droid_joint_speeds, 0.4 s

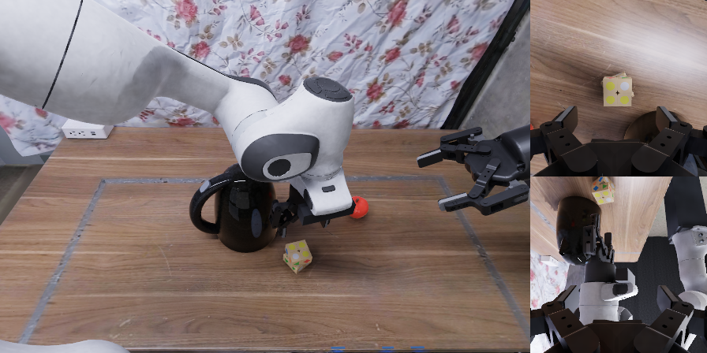R joints 8 -28 -36 -148 39 96 10, 340 -232 337, 1 87 -50, -100 1 -1, 85. L joints -134 -35 96 -136 47 129 49, 386 -53 145, 0 -1 -100, -26 97 -1, 85. Camera 11 42 688, 70 -2 -72, -1 -100 2

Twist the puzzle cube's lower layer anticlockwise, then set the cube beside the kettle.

done
